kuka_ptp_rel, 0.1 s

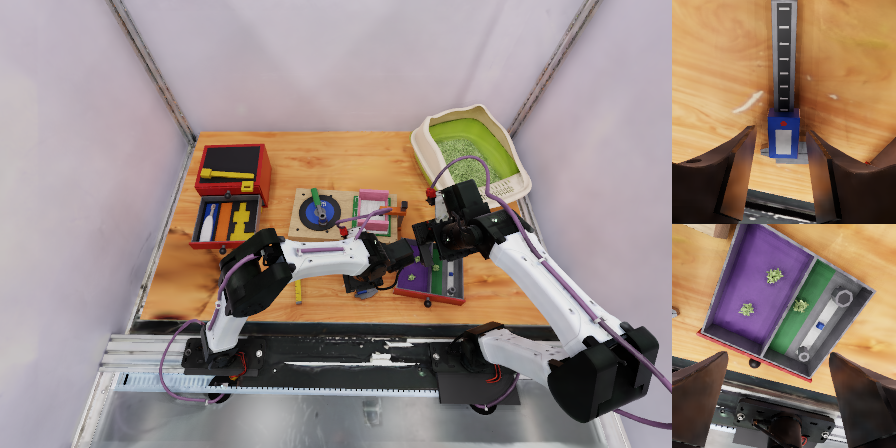R joints 19 66 55 -55 1 1, 220 -228 136, 38 12 -92, 31 -95 0, 86. L joints -66 118 84 -54 -22 -81, 182 -33 22, 34 13 -93, 28 -96 -3, 45. Camera -115 11 854, 50 2 -86, 2 -100 -2

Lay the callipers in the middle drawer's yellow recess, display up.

R: GRIP(86.9)
L: PTP_REL {A1 -0.01, A2 0.06, A3 0.13, A4 0.00, A5 0.00, A6 0.00}
L: GRIP(45.6)
